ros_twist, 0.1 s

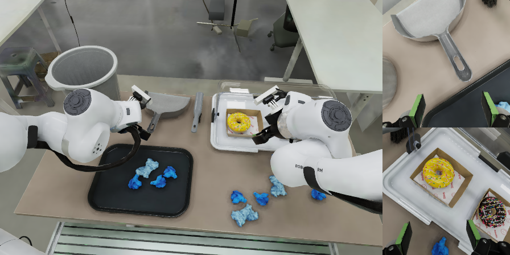R 482 -211 138, 52 20 -83, 61 -77 19, 87. L 473 235 106, 46 -17 -87, -51 -86 -10, 88. Camera -65 -3 823, 62 5 -79, 8 -100 0

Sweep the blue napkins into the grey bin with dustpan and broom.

right_twist: {linear: {x: 0.009, y: 0.040, z: -0.001}, angular: {x: 0.01, y: 0.16, z: -0.17}}
right_gripper: {position: 0.087}
left_twist: {linear: {x: 0.000, y: 0.000, z: 0.000}, angular: {x: 0.00, y: 0.00, z: 0.00}}
left_gripper: {position: 0.088}
